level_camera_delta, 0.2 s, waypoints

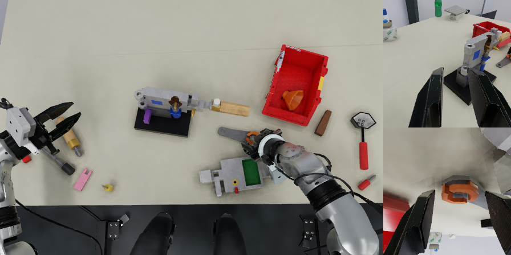R 152 806 188, -24 87 42, -86 0 -51, 51. L -237 640 205, 77 11 63, 63 -2 -78, 24. Camera 823, 0 97 26, 100 0 0

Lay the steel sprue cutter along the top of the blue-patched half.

R500500500499501500469 L500500500500500500501
